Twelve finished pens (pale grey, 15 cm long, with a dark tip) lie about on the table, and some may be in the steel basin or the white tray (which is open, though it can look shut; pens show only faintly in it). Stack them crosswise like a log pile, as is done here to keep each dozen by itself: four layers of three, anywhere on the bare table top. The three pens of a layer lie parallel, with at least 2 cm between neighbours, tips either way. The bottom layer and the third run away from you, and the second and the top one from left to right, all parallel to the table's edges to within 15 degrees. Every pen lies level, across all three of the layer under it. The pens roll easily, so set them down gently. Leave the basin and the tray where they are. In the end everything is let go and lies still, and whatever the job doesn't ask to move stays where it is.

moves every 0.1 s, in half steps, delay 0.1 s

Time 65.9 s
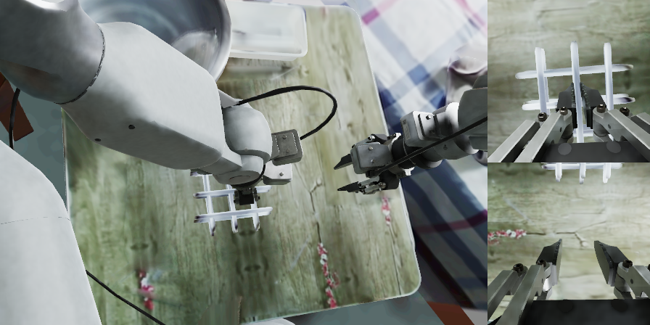C568 R590685302475597496484500599040e660539283 L552704300526597503514499401007e469565295

L499504504
hold
hold
hold
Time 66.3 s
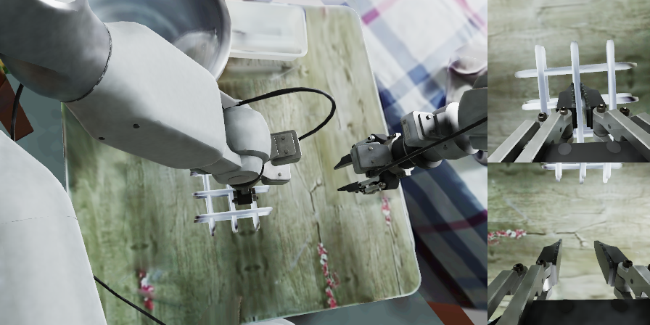C568 R590685302475597496484500599040e660539283 L552705301525597503514500401007e470565295

hold
L500500498500500500534
L500498498500500500534
L498478498500500500528
L496458499500500500510
L455440498
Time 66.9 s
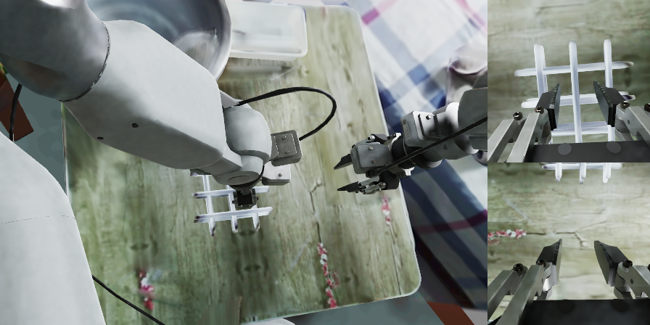C568 R590684302475597496484500599040e660539283 L551701301525597503514500401039e467561293

L413436493
L376448490e415420446
L367458485e415426436
L363466486
